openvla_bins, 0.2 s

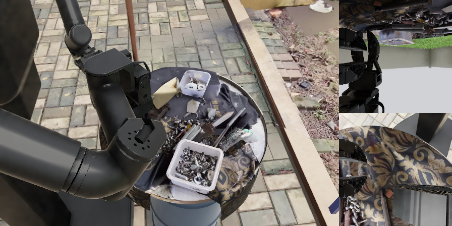R -98 68 932, -2 70 72, 75 -47 47, 26. L -135 -47 945, 62 60 -50, 1 -64 -77, 21. Camera 824, 0 -64 -77

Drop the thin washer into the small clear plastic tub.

139 118 111 127 130 132 51 141 141 117 128 128 128 54
